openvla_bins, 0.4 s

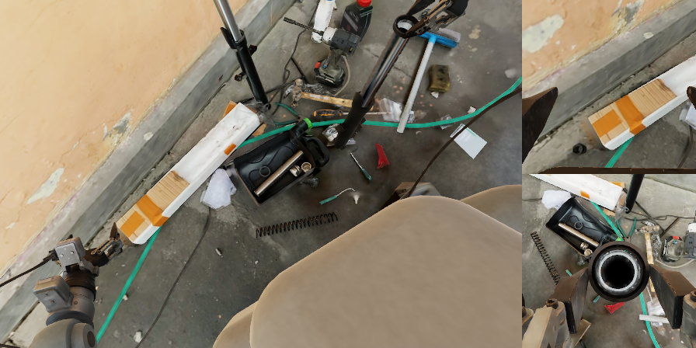R 288 -293 684, -41 17 90, 24 -93 28, 51. L -393 129 823, -20 -57 80, 96 -26 6, 101. Camera 1205, 0 -29 -96

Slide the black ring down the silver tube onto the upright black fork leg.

128 130 135 128 128 128 87 128 128 128 128 128 128 255
